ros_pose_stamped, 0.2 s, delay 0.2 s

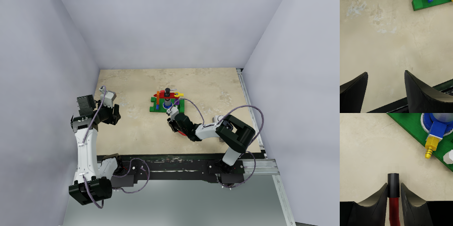R 269 4 40, 63 57 -53, 67 -75 -2, 18. L 235 300 220, 66 -27 -70, -36 -93 2, 56. Camera -163 8 966, 48 0 -88, -1 -100 -1
right_pose: {position: {x: 0.2686, y: 0.0036, z: 0.0404}, orientation: {x: -0.819, y: -0.308, z: -0.449, w: 0.180}}
right_gripper: {position: 0.0178}
left_pose: {position: {x: 0.2347, y: 0.3001, z: 0.2203}, orientation: {x: 0.906, y: -0.163, z: 0.381, w: 0.081}}
left_gripper: {position: 0.0557}

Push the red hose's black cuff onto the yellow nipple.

right_pose: {position: {x: 0.2896, y: -0.0161, z: 0.0410}, orientation: {x: -0.848, y: -0.185, z: -0.484, w: 0.110}}
right_gripper: {position: 0.0046}
left_pose: {position: {x: 0.2384, y: 0.3030, z: 0.2183}, orientation: {x: 0.906, y: -0.165, z: 0.383, w: 0.075}}
left_gripper: {position: 0.0564}
